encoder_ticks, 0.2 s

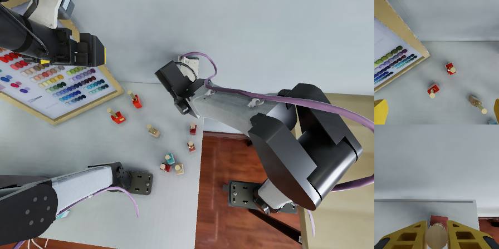R joints 48 105 63 -13 30 37, 354 34 72, 70 2 -72, 2 -100 -1, 13. L joints 12 77 97 -84 5 11, 273 274 302, 44 1 -90, 0 -100 -1, 93. Camera 29 -21 606, 31 9 -95, 10 -99 -6
2589,3248,2764,1899,2389,2469,13,2188,2929,3151,1096,2105,2170,93

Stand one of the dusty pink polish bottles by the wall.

2588,3255,2766,1892,2399,2479,0,2188,2929,3151,1096,2105,2170,93
